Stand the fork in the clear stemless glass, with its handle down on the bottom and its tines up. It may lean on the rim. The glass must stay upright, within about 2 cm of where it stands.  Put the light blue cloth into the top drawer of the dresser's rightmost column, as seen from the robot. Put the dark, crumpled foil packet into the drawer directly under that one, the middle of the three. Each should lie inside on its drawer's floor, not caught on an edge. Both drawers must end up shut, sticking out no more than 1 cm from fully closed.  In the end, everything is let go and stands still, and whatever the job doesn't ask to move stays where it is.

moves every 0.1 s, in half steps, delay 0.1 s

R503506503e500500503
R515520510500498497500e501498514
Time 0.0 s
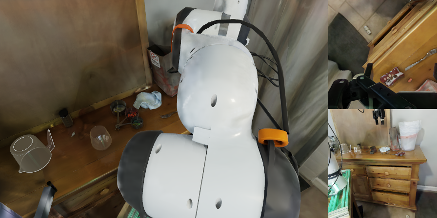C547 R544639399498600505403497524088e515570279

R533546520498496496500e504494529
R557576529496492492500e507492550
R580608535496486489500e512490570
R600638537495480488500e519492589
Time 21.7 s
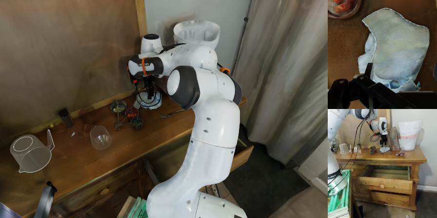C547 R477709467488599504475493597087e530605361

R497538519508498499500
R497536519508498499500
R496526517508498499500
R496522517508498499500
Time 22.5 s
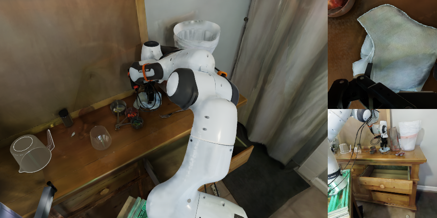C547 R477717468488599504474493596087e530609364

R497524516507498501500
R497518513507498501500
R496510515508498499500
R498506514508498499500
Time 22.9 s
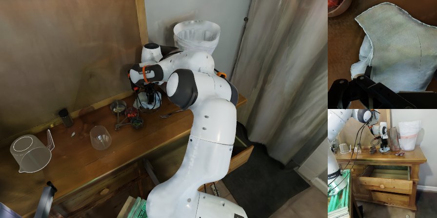C547 R476720468488599504475493596087e530611364

R497506513508498499500
R497508513508498499500
R497508513508498499500
R498508509
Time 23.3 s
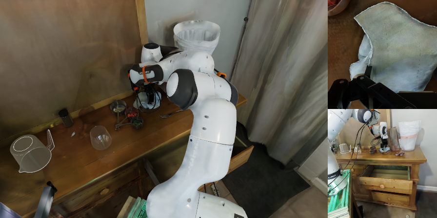C547 R476719469488599505474492596088e529611364

R499510504
R500510500
R500510497
R501510496
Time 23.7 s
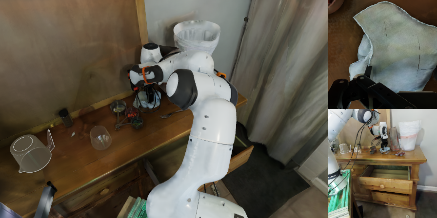C547 R476719471488599507474490596088e529611364

R501510496
R501510496
R501510496
R501510496497500500460
R501510496497500500460
R502510494497500500460
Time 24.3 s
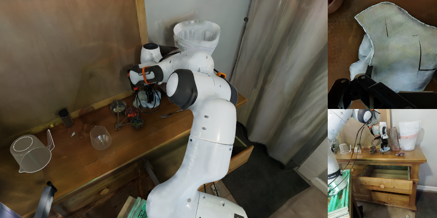C547 R476719471488599508474489596080e529611364

R501520490497500500460
R500526487494500501460
R500524487496500502460
R502526486494500501460
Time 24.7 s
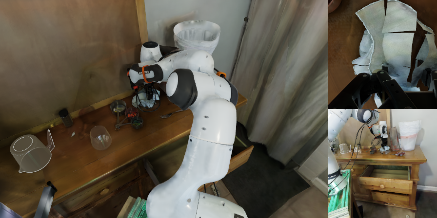C547 R476717472488599509474488596046e529610364

R502528486494500501460
R502528486494500501460
R502528486494500501460
R502528486
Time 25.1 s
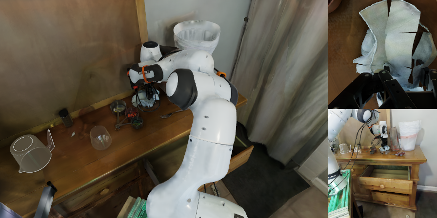C547 R476717472488599509474488596044e529610364

R502528486
R502528486
R502528486
R502518486
R502508486
R502498486
R502488486
R502458478
R503428471
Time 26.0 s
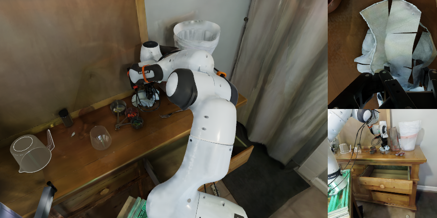C547 R476716472488599509474488596043e529609364

R505394460
R508368450493500499490
R514354439493500499490
R517352433493500499490
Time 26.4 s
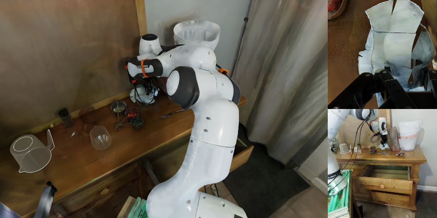C547 R475705472488599510475487596042e530605361

R517392436491498498490
R515436445491496498490
R511472452490496499490
R508490460490496502490
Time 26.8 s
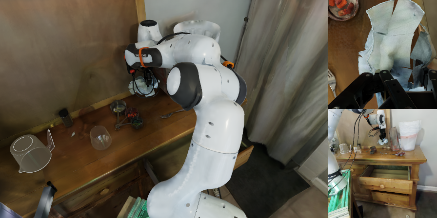C547 R476690469489599511476487596042e530597354

R507492464490496502490
R506486468493496502490
R506482474494494501490
R504482480
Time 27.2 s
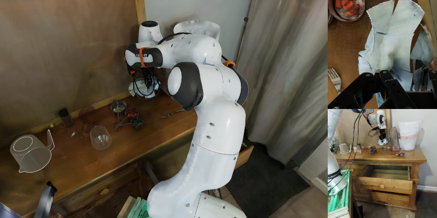C547 R477691466488599508475489596042e530596354

R503488487
R499496494
hold
R500504503
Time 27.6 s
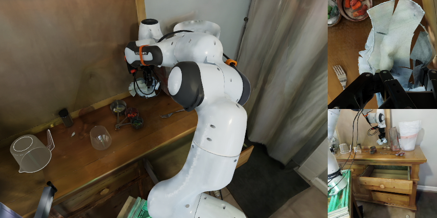C547 R477688463488599507473490596042e530594352

R501504506
R501502506
R501502506
R498502506
R498502506
R498502506
R498502506
R498502506
R498502506
R498502506
R498500506
R498500506
R499500504
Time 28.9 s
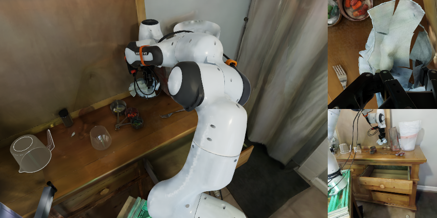C547 R477689463488599506473491596041e531594352

hold
hold
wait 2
R521500481500494500490
R546500463500488503490
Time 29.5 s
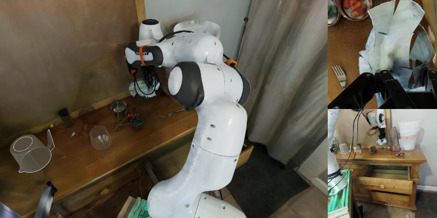C547 R477689464488599507473490596041e531594352

R569502446499484504490
R563498446500488503490
R568496437500486503490
R566494427502484501490
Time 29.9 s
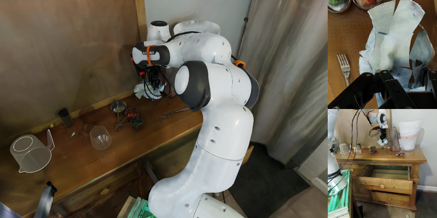C547 R485690461485599505466490594041e535592349

R572496417502482501490
R559496429500488500490
R566498427501488498490
R567498426500484500490
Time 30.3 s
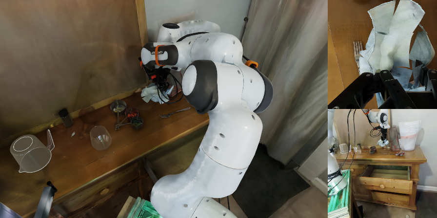C547 R494689453482598503459490591041e539587342

R576500418502482501490
R562500432501488498490
R566500430503488497490
R567500426501486498490
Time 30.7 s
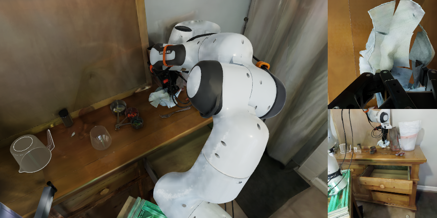C547 R503689446480598501451489587041e541583335

R575500419501482498490
R564502433503488497490
R566502430501488496490
R567504426501486496490
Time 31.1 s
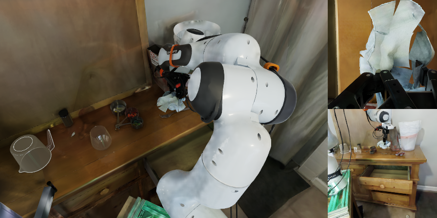C547 R512689439477597499444488582041e541580329

R577504421500482497490
R565504432499488494490
R567504429498488496490
R568502422498486496490
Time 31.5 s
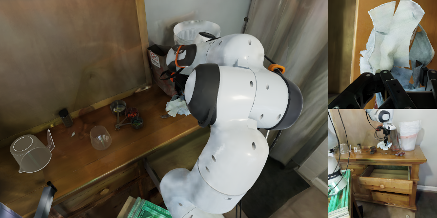C547 R521689432475597499438485577041e539577323

R576502412495482496490
R564502423495486493490
R564502423495486493490
R567502420495486496490
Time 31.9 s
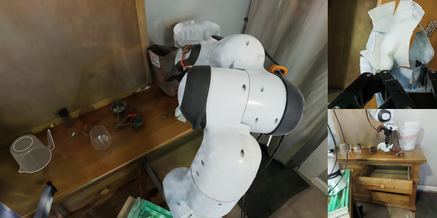C547 R530689425474597497432484571041e536574319

R576504412494484498490
R566502425495488496490
R567506423495488496490
R568508422495486496490
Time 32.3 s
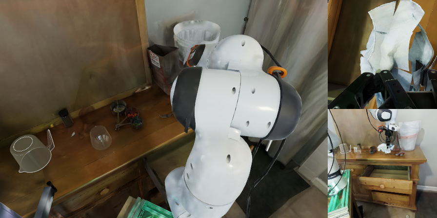C547 R539690418473596495426483565040e532573316

R572510417494484498490
R572526417494484498490
R570542420496486499490
R551540433497490497490
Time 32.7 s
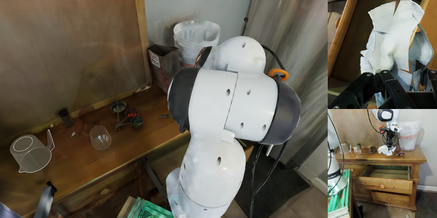C547 R549692410473596492420482558040e531572315

R538558448498494496490
R528578463499496494490
R522584471501496493490
R515598479
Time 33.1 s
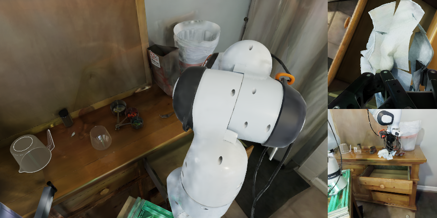C547 R554699405473596491418482555040e534573315

R510602485503500497490
R506608490
R502584491503506497490
R498586496501506496490
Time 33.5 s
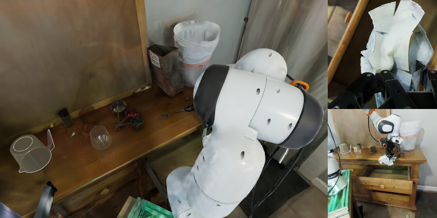C547 R555712403474596493417481552040e544576317

R500588497501506496490
R498598496502506494490
R497578495501506496490
R495582493501506496490
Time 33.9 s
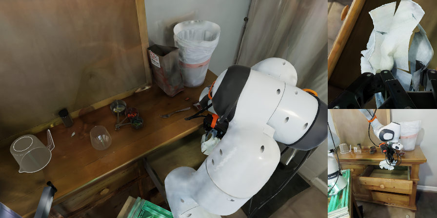C547 R555724404474597495417481552040e553581321

R497586497501506496490
R497596497502506494467
R494576498503506497470
R493578499503506497470
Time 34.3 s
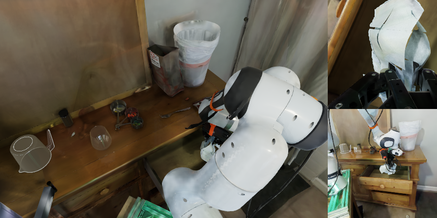C547 R555736404475597496417481552030e560587327

R499580502503506497470
R499590504504506495490
R498570506503504497490
R492574509506504499490
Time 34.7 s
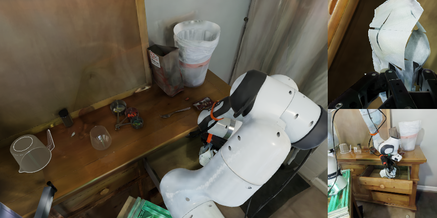C547 R555748403476597498417480552030e566594332

R492578516508506499490
R493570515508506499490e515552544
R486570520510506501490e517556543
R484562523512506502490
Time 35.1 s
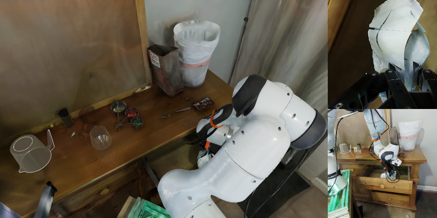C547 R554759405475597502418478552029e570602338

R484554526512504502490
R490538518509504502490
R493532515509502502490
R494526513507502501490
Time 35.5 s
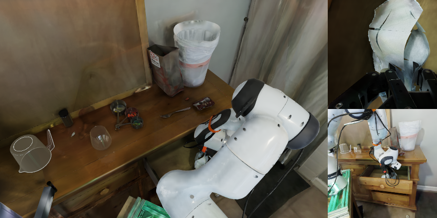C547 R552767408473596507419474553029e572609342

R495524512508500499490
R494522510508500499490
R492520509507500501490
R492520506507498501490
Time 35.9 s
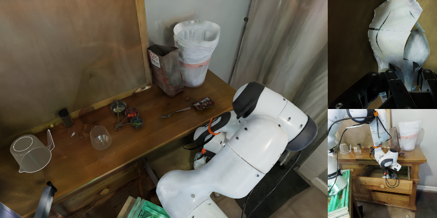C547 R551770410473596510420472553029e574613344

R494518508507498501490
R494516508506500499490
R496512505
R496508502
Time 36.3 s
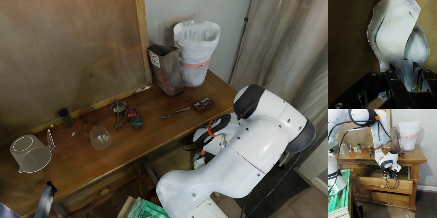C547 R550773411472595512420470552029e575616345

R497504500
R497504500
R497504500
R498504499
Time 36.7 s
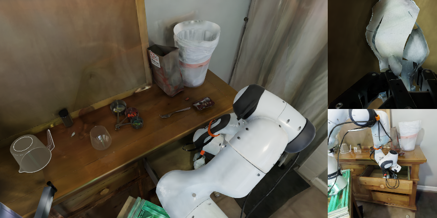C547 R550773411472595512420470552029e575616345

R497504497
R497502497
R497502497502502501540
R495502496500502500540
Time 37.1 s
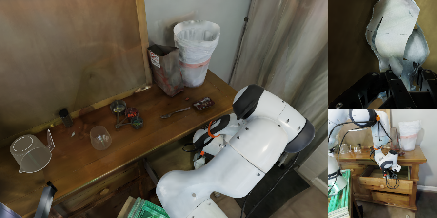C547 R550773412472595513419470551029e575617345

R495502496500502500540
R497500495500502500534
R497496497500502500525
R498494499500502500516
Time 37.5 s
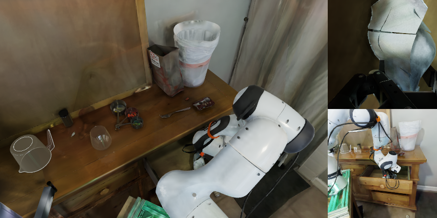C547 R550774411472595513420469551060e575618346

R501492498499502502507
R500492497
R500492497
R500492497
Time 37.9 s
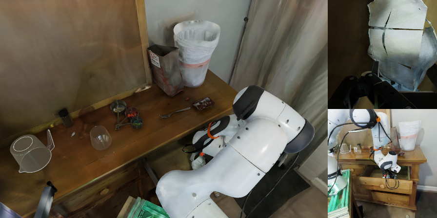C547 R550774411472595514420469551072e575618346

R500492497
R500492497
R501494496
R501496496
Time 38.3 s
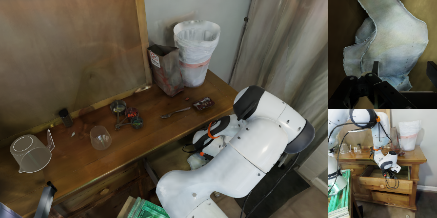C547 R550774412472595514420469552072e575618345

R499498494
R498498496
hold
hold
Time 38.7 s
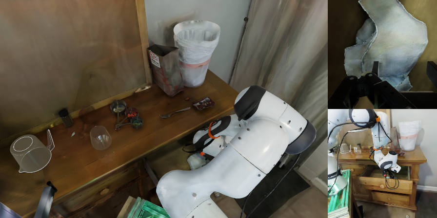C547 R550773411472595514420469552072e575617345

hold
hold
hold
R510462485501498498500
R519424471
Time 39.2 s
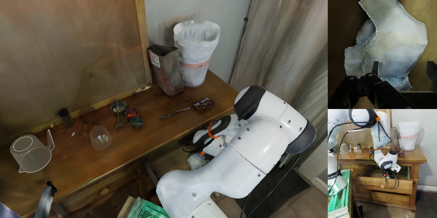C547 R550773411472595513420469552072e575616344

R527390455508492491500
R535370443511484483500
R532364433518476476500
R528364432523470470500
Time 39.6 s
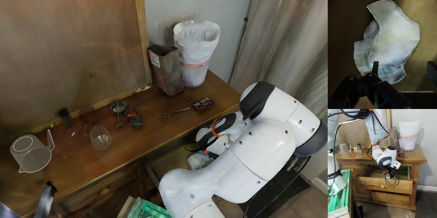C547 R553760407474595516418470548072e574605336

R525374430528466466500
R528386427530462465500
R530410421528460469460
R535430417529458472460
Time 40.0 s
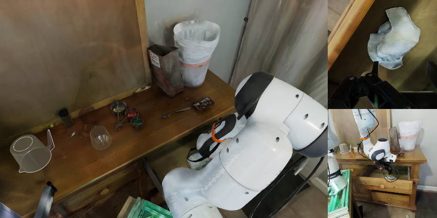C547 R557743397485596523407478531070e565589324

R529452441522468480460
R530470442521468484461
R532480443521464484471
R530486455522468487481
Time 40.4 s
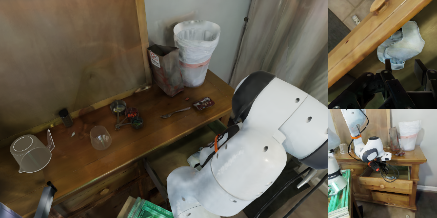C547 R561738384490595528402486513034e561583316

R535488449523466485491
R537490443523462485500
R533490454522466487500
R538494448524464486500
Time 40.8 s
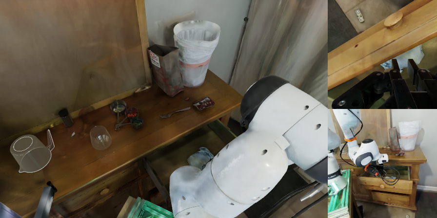C547 R565738374490594533401491495020e564583310

R538498446526460485500
R529500462522468490500
R520528473524468494500
R513552485525464498500
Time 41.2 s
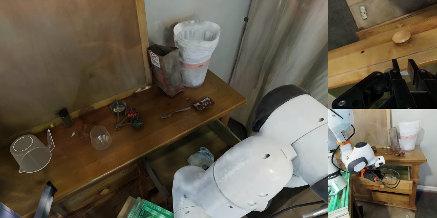C547 R569738363490593536402498478020e568584303

R504576501527464502500
R500596516526468506500
R498602527525472508500
R500586531522478505500e604624485
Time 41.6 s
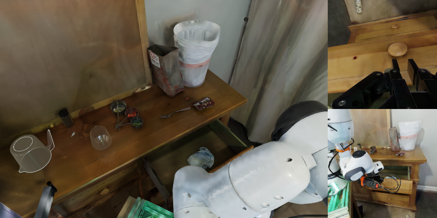C547 R568747359483590540407499463020e579593301

R501578533520482504500e586614481
R506568531519486503500
R508560528517488501500
R509554526514490502500
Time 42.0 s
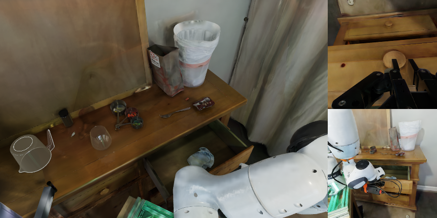C547 R566757360476587542411497454020e590606299

R509546523513490500500
R509540521511492499500
R509534518511492499500e528556466
R507532516511492499500e525552464
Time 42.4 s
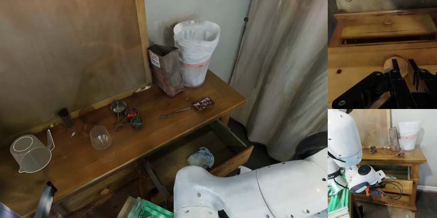C547 R566762361473586543413497451020e594614297

R508530515510494501500
R510532513508496499500
R508526515508496499500
R507522516508496499500e514536483
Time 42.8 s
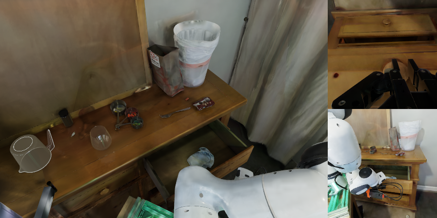C547 R566765362471585544414497449020e596618294

R508516515507496498500
R510512513507498498500
R509510511507498498500
R509510511507498498500
